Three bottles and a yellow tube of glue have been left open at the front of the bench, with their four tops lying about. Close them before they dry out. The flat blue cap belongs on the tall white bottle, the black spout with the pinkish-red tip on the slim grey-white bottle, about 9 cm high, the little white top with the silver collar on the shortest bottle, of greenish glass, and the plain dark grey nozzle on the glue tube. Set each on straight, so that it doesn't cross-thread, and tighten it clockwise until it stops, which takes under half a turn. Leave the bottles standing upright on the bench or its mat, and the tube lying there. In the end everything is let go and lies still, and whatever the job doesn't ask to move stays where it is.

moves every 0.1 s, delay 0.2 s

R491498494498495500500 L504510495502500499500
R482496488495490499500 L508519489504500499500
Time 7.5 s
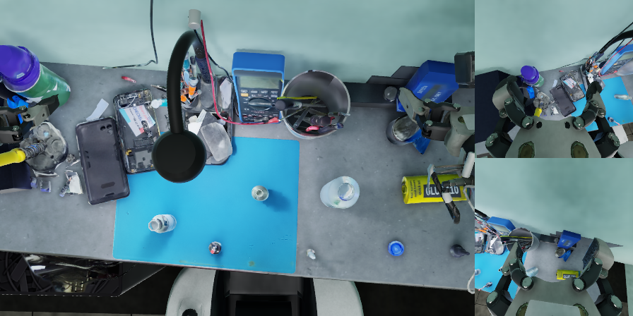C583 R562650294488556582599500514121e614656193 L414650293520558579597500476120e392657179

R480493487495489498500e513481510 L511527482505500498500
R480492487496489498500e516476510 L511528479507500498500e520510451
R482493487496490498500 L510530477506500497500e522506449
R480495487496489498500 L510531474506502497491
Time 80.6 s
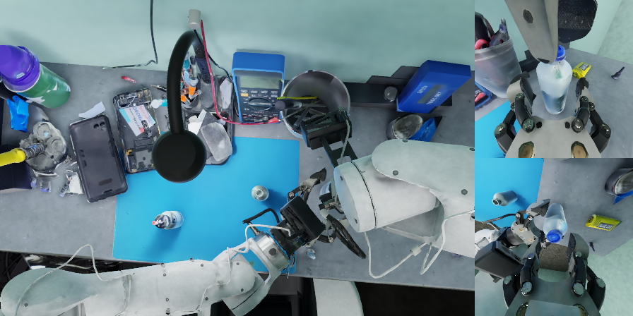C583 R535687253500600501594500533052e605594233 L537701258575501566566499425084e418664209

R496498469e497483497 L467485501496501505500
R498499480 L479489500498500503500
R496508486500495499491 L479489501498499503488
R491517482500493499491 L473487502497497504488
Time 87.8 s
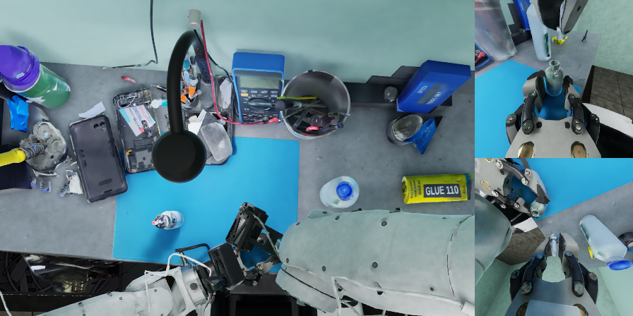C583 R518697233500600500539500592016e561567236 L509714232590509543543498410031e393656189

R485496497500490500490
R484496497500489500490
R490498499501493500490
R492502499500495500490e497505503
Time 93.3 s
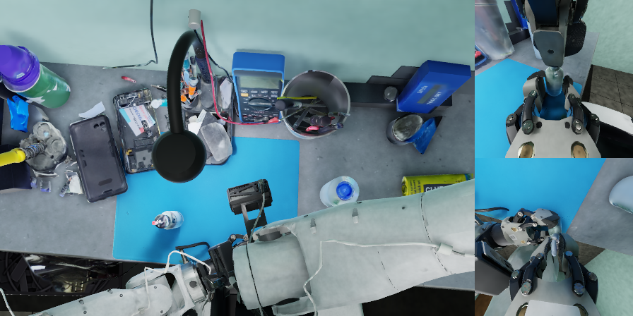C583 R505704230499600501597500523016e569596247 L509715232591509541542499409031e394656189

R500503500500525500500e487483499
R501502502501525499500
R501501501500525499500
R501499501500525500500
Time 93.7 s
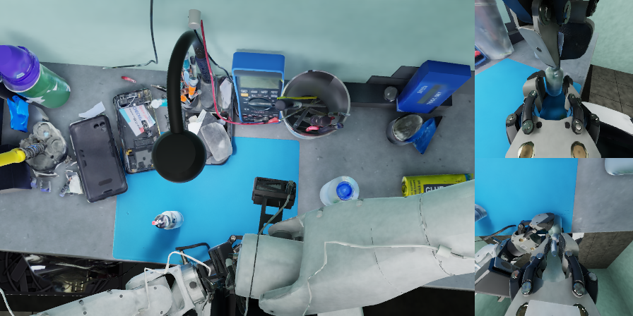C583 R505704229500600501599501484016e568595247 L509715232591509541542498409031e393656189

R501499501500526500500
R501499501500526500500
R501501501500525500500
R501503500500525500500
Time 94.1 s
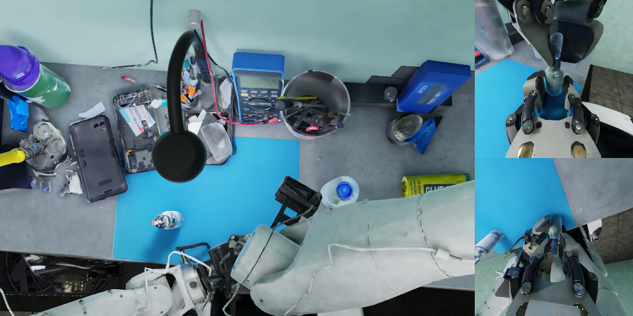C583 R505704230500600501585500447017e567593247 L509715232591509541542498409031e394656189

R500503499500515500500
R500502499500504500500
R500500499
hold
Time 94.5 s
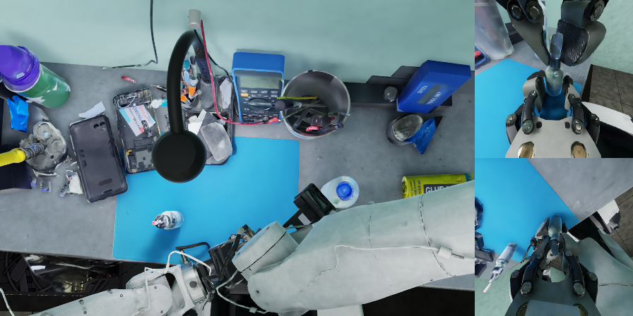C583 R505704230500600501568501427017e568595247 L509715232591509541542499409031e394656189

R500500500
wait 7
R500500500500500500516
R500500500500500500516
R500500500500500500511
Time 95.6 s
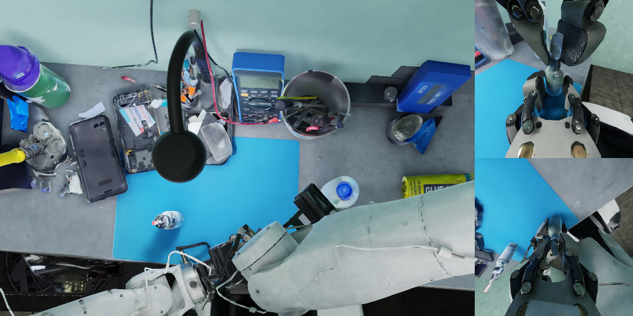C583 R505704230500600501568501426019e568595247 L509715232591509541542498409031e394656189

L499502500
L499502500
L500502500
hold
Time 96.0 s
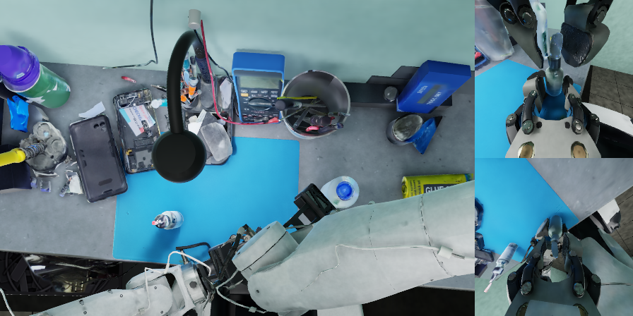C583 R505704230500600501568501426031e568595247 L509714232591508541542498409031e394656189

R500500500500476500500
R500500500500452500500
R501500501501446500500
R500500501501446500500
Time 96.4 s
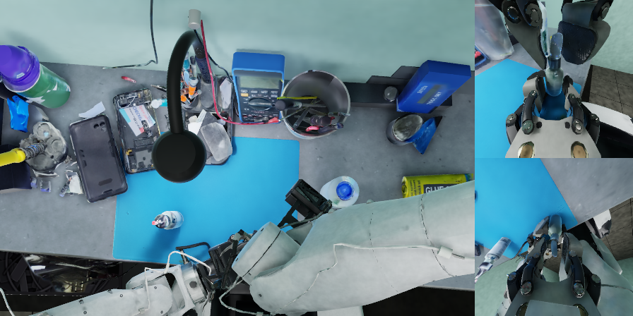C583 R505704230500600501578501438031e568594247 L509714232591509541542498409031e394656189

R500500499500447500500
R500500499500444500500e482477496
R502500500500438499500e464456491
R507499503502431497500e457450487
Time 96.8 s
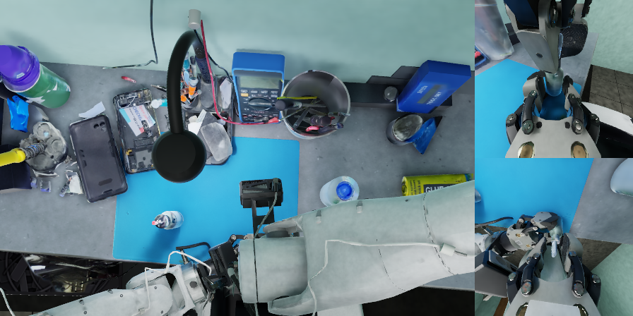C583 R504704230497600501599503516031e568594247 L509714232591509541542498409031e394656189

R507498505503451496494e469466489
R507498506503475496494e483482493
R505499503501495498500
hold
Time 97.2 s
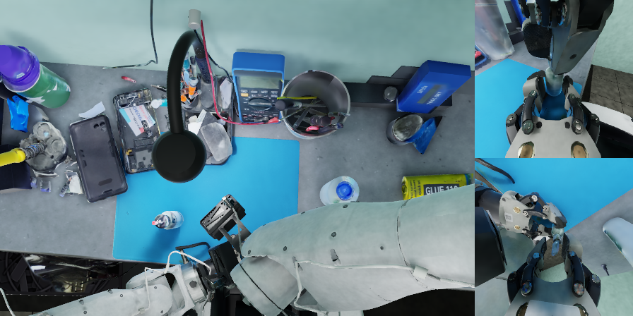C583 R504704229497600499570503571030e559583244 L509715232590509542542499409031e394656189

hold
hold
R500500501500500500494
R500500500500500500494
R500500500500500500489
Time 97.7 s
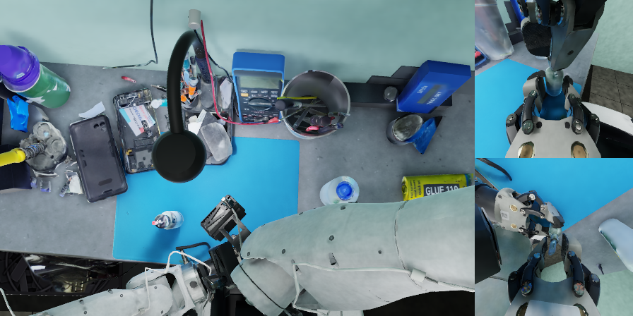C583 R506704230498600500567501574027e558582244 L509715232591509541542499409031e394656189

R500500500500500500489
R500500500500500500490
R500500501500500500491
R500500501500500500495
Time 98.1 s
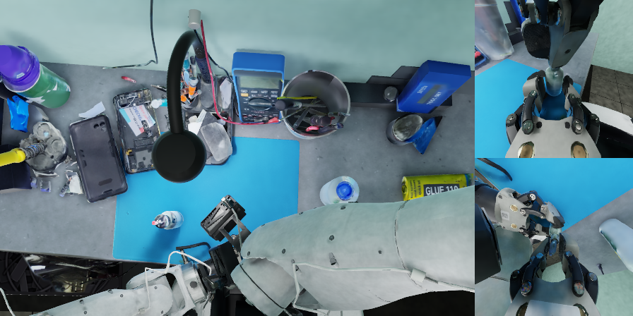C583 R505704230498600500567501574017e558582244 L509714232591509541542499409031e394656189

R500500501500500500495
R500500501500500500494
R500500501500500500504
hold
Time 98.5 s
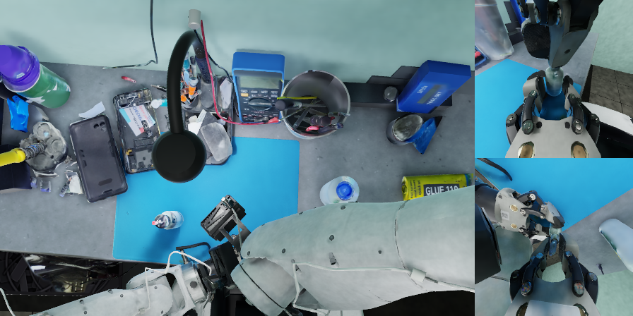C583 R505704230498600500567501574017e558582244 L509714232591509541542499409031e394656189

hold
R500500500501512500500
R500502500501524500500
R500504499500527500500
R499503499499527501500
R499502499499528501500e513516504
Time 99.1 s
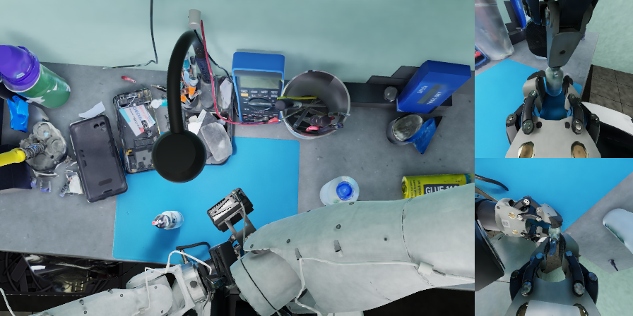C583 R506704230499600501579500562017e561585245 L509715232591509541542499409031e394656189

R500501499499528501500e507510502
R500500499500527500500
R500500499500527500500
R500501499500527500500e494493499
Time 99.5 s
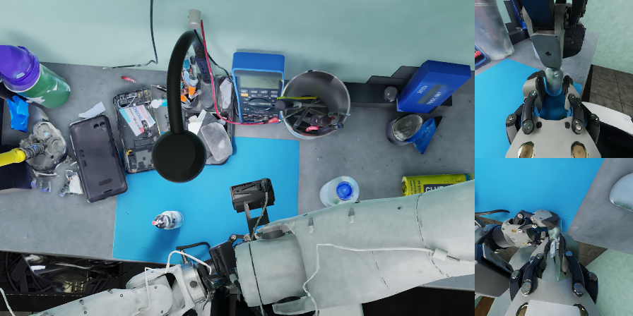C583 R505705230499600501597501524017e566592247 L509715232591509541542499409031e394656189

R500502499500528500500e490488498
R500501500500527500500
R500500499500527500500
R500499499500527500500
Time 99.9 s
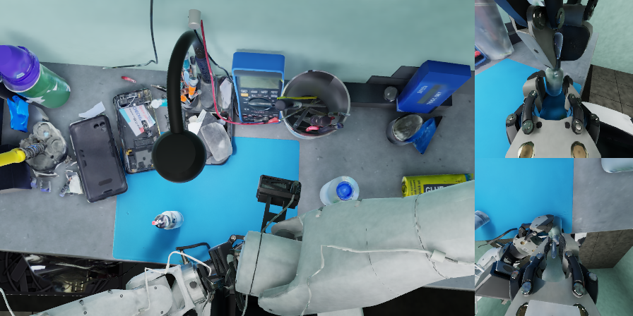C583 R505705230499600501597501477017e566591247 L509715232591509541542498409031e394656189

R499499499500527500500
R499500498500527500500
R498502498500527501500
R498502498499515501500e507513502
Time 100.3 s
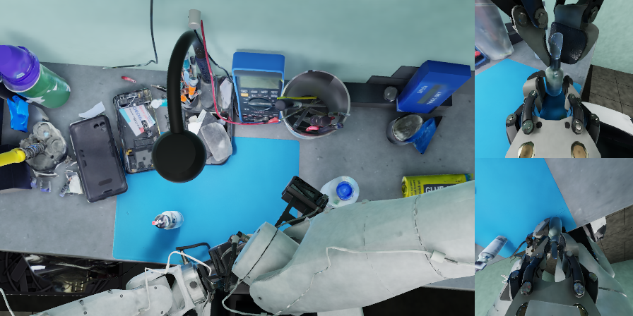C583 R506705231501600502580501440017e566591247 L509715232591509541542498409031e394656189

R497501498499504501500e506510502
R497499498
R497498498
R500500500500500500500
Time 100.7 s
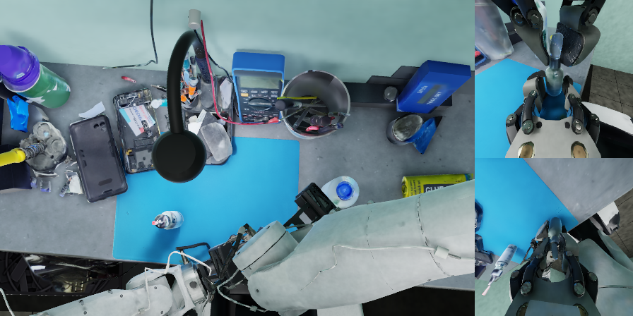C583 R506705231501600502568500427017e567594247 L509715232591509541542498409031e394656189

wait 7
R500500500500500500524 L500500500500500500530
R500500500500500500524 L500500500500500500530
R500500499500500500515 L499501500500500501525
L498501500500500501507
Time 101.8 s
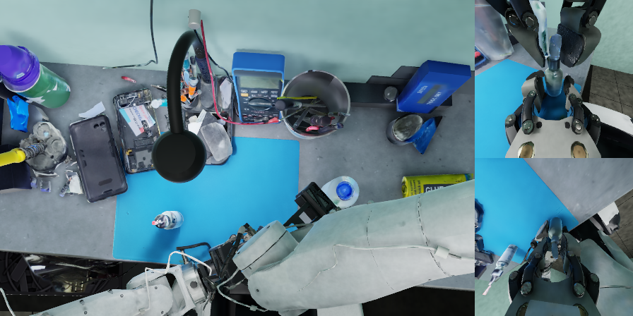C583 R506705231501600502568501427031e568594247 L509714232591509541542498409045e394656189

L498501500
hold
hold
hold
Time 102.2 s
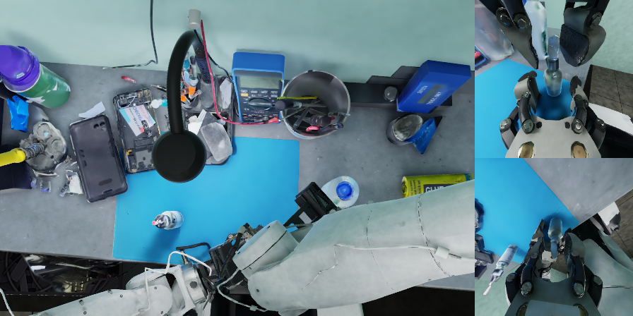C583 R506705231501600502568501427040e568593247 L509714232591509541541499409061e393656189

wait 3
R500490500500494500500
R500480500500488500500
R502475503500485501500
R506475504500483501500e518486494
R513480505502482500500e523490493
R517485505502482500500
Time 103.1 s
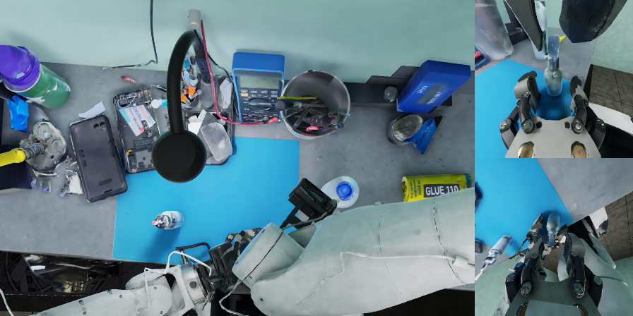C583 R507699230501600501578500438040e569589246 L509714232591509541542499409061e393656189

R522489504502482500500
R524492505503483501500
R526495504502483500500
R526497504502483500500e524489486
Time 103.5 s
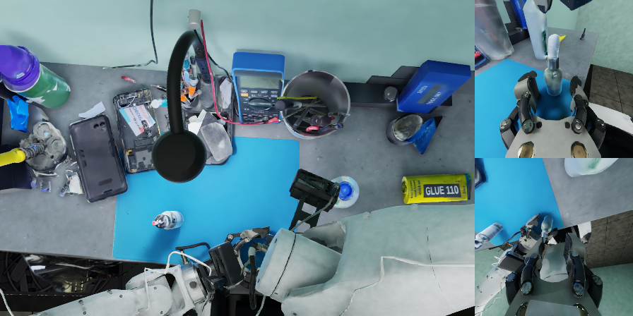C583 R515692232500600505594501466040e581586243 L509714232591509541542499409061e393656189

R525498505502483501505e523487484 L491497497
R528499506503482499505 L482493493
R524500505502485500507 L483481494
R520501503501487500505 L489469496
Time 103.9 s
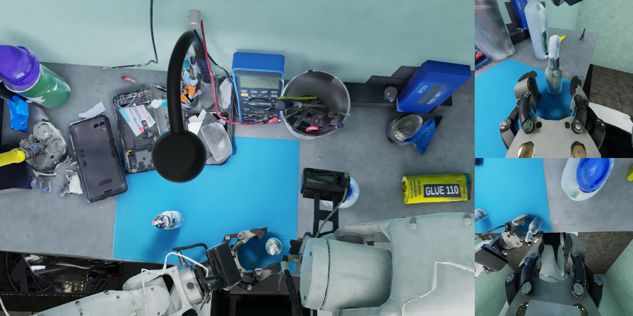C583 R525691234498600508600503493042e592584238 L507713231591509541542499409061e391654189

R518501504501490500500e505478487 L493466499
R518502504501490500500e497469487 L497465501
R521501507502488499500 L500463501
R520502506502488500500 L502461501
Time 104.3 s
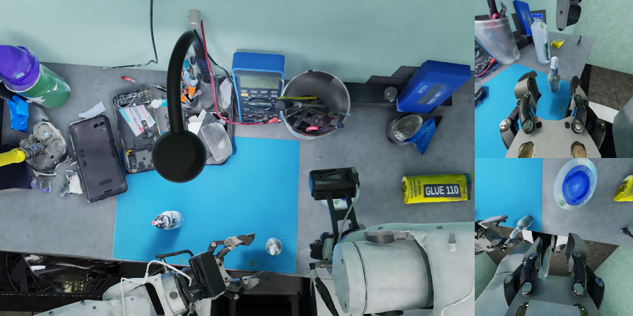C583 R532692236494599509599504513048e599581233 L502703229591510541541499409061e384647187

R519502506502489500507e498480488 L509464500
R519503506501489500507e496480489 L516466499
R520503507502488499505 L519467498501501499500
R519503507502489500505 L526478496500504500493e507511501
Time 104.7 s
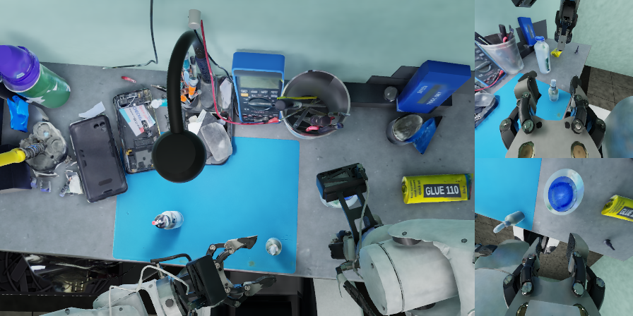C583 R538693238491599510595505531052e599573228 L504689229591510541542499409061e381642187

R518503507501488500500 L533487495499505502493e514519504
R519504508501489500500 L535490495499505502495
R519504509502489500500 L536495495499506504495
R520505508502488501500 L536502494498506507495
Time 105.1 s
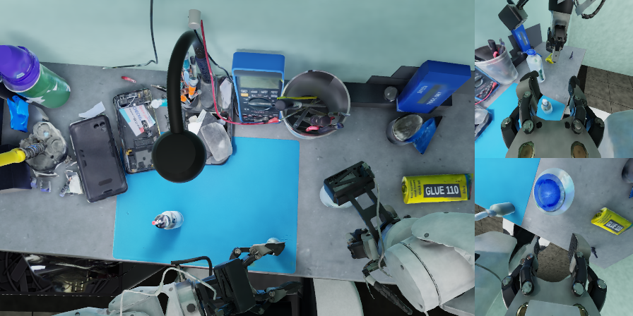C583 R544694241488599510587506549059e599569224 L515682227592513536537499407054e384646189

R518504507501489501500e508500492 L533502494498505507500
R519505508501490500508e509502494 L532505495498504508495
R518505509501489501508 L534509496498503510500
R518505508501489501505 L532508496498503509500
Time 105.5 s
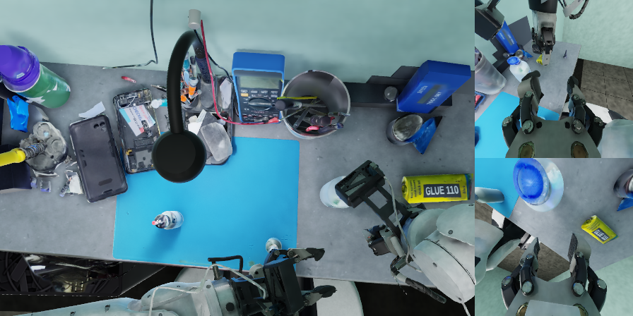C583 R550696243485598510578506563059e601567222 L528683225593523530531499405050e392653194

R518505508501489500500 L532508496498502508495e535520508
R517506509501489501500 L533511498498501508495e539520506
R517506509502489501500 L532510498498500508500
R518506508501490501500 L532512499498500507500
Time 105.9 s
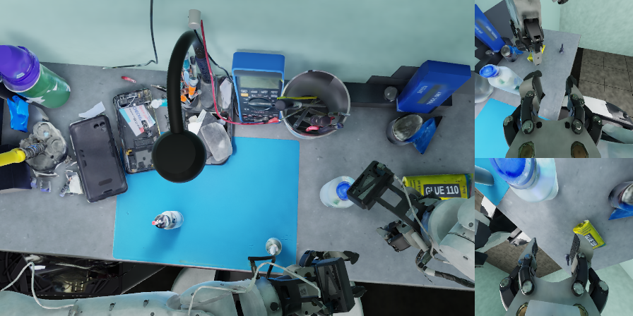C583 R557699246481598507563507577066e603568221 L542688224589539525527500404043e407662201

R517506507500489501500 L534513498499500506500
R517507509501489501500 L533516498499500506500
R517507508501489501500e509509499 L533516498499501504500
R517507508500489501500e509510499 L533517500
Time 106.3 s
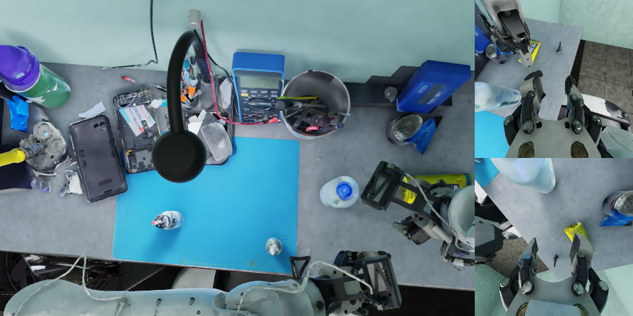C583 R562701249478597505550507586066e603569221 L553693224584548524527500404041e421667204

R517507508500489501500 L533518501499500502500
R511505506501494501500 L519511500
R511505505501494501500 L519510500
R513506506500490501500 L527515502
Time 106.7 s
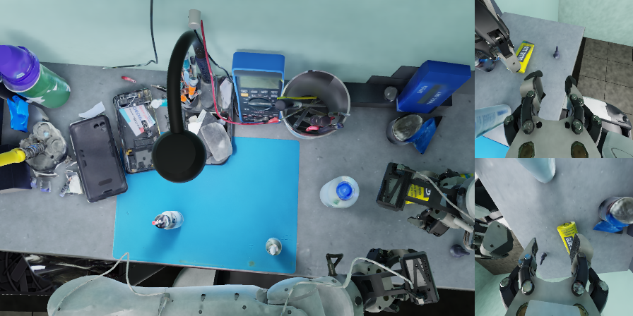C583 R568703252475597501533507594066e606572221 L568700224582552523527500404041e437669205

R517507508500489501500 L532518501
R517508508500488501500 L528518502
R516508508500490501500 L524516502
R514506507500492501500 L520514503
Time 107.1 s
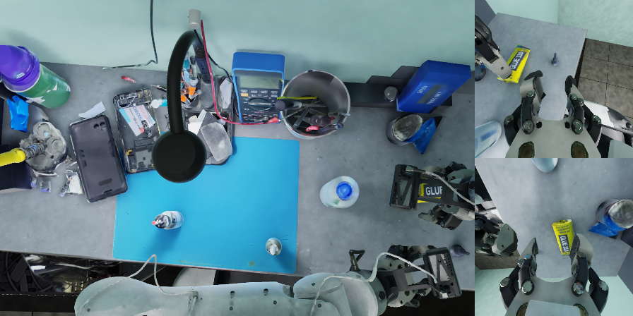C583 R573706254473596497517508598066e607575222 L578706225582552523527500404041e447669205

R511505506500493501500 L516511501
R510505506500494501500 L508506500
R510505505500494501500 L503501499
R510504505500495501500
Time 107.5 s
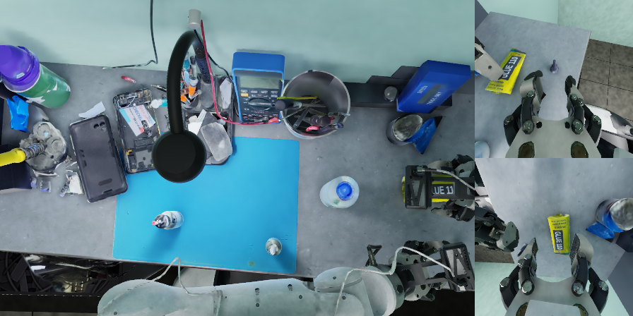C583 R578708257472596493504509600066e608578224 L585711227582552523527500404041e455669204

R508504504500496501500
R507503504
R506503503500498500500
R506503503500497500500
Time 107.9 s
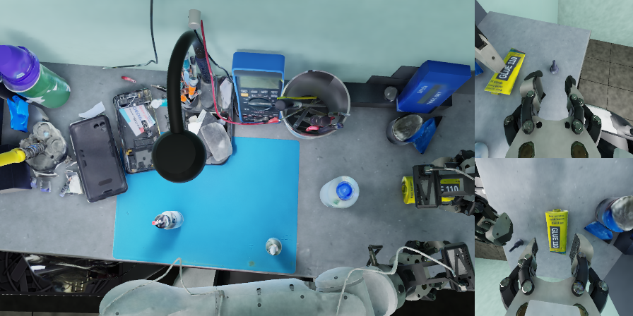C583 R581709258471595491497509600066e609581225 L585711227582552523527500404041e455669204

R506503503500497500500
R505502503500497500500
R503501502
R502500501
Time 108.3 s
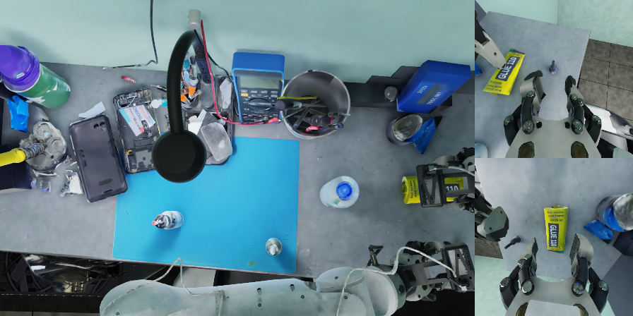C583 R582710259471595489493509599066e609582225 L586711227582552523527500404041e455669204

hold
hold
L509507502501502500500
L519513505501505499500
L520514506500505499500
